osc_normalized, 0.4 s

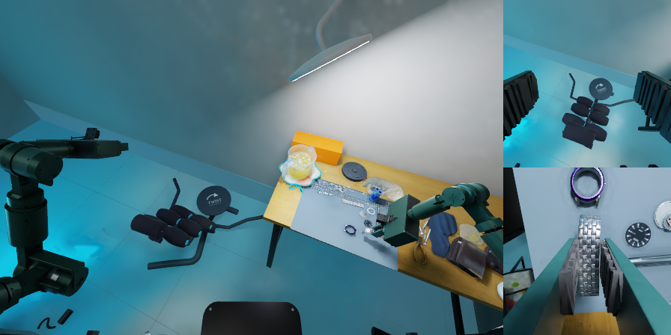R 391 -457 66, 10 21 -97, 88 -48 -1, 17. L 551 449 340, 74 -2 -67, -3 -100 0, 80. Base. Camera 59 1 830, 64 0 -77, 1 -100 0

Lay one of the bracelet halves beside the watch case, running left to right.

[0.010, -0.024, -0.027, -0.005, -0.022, 0.022, 0.97, 0.000, 0.000, 0.000, 0.000, 0.000, 0.000, -1.00, 0.000, 0.000, -0.005]
